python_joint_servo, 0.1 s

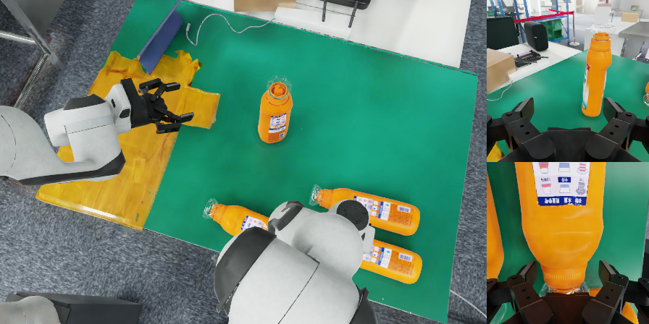R joints -20 25 -5 -146 8 170 19, 388 -450 41, -1 -1 -100, -99 11 1, 76. L joints -14 19 -1 -126 -126 135 106, 620 -5 252, 58 -74 -34, -79 -62 -1, 85. Camera 169 -266 1223, 32 7 -95, 23 -97 0
right.servo_j([-0.352, 0.430, -0.086, -2.549, 0.133, 2.967, 0.335])
right.gripper.move(0.076)
left.servo_j([-0.237, 0.337, -0.009, -2.199, -2.197, 2.353, 1.848])
left.gripper.move(0.085)

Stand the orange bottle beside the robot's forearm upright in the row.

right.servo_j([-0.395, 0.459, -0.047, -2.529, 0.148, 2.984, 0.304])
